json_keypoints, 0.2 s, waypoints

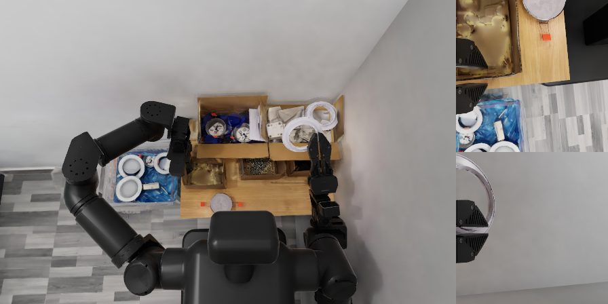R 367 -251 365, 87 13 47, 9 -99 10, 9. L 341 197 93, -21 3 -98, 11 99 1, 21. Camera 59 19 1176, 31 1 -95, -1 -100 -1
{"right": {"points": [262.0, -266.2, 309.0, 365.5, -236.5, 363.9, 368.2, -265.2, 366.7]}, "left": {"points": [366.1, 194.0, 210.3, 343.4, 217.6, 93.1, 339.1, 177.2, 92.9]}}

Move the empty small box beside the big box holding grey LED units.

{"right": {"points": [262.0, -266.0, 308.9, 365.9, -240.9, 364.2, 367.7, -260.7, 366.2]}, "left": {"points": [366.4, 193.9, 210.5, 343.8, 218.4, 93.3, 339.2, 176.1, 93.1]}}
